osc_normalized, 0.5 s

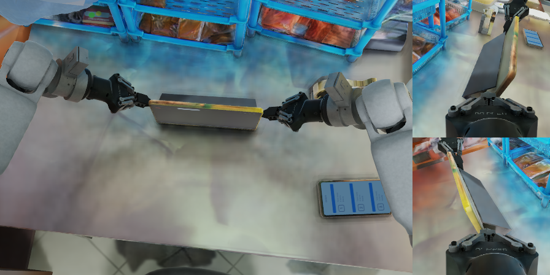R 531 -116 95, 9 75 -65, 93 -30 -21, 0. L 529 137 97, 8 -78 -62, -94 -26 20, 0. Camera 153 -28 1119, 29 3 -96, 11 -99 0

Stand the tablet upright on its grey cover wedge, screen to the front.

[0.173, -0.010, -0.054, 0.011, 0.491, -0.247, 1.00, 0.173, 0.011, -0.051, -0.001, 0.493, 0.242, 1.00]
